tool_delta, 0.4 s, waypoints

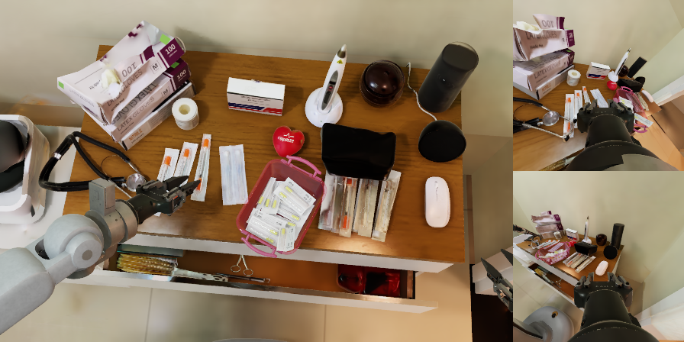R 447 1128 200, -32 59 74, 92 1 39, 41. L -136 1187 370, 60 57 57, 80 -42 -43, 31. Camera 1305, 0 95 31, 100 0 0

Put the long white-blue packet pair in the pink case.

R500500500500500500501 L525501563521496487500
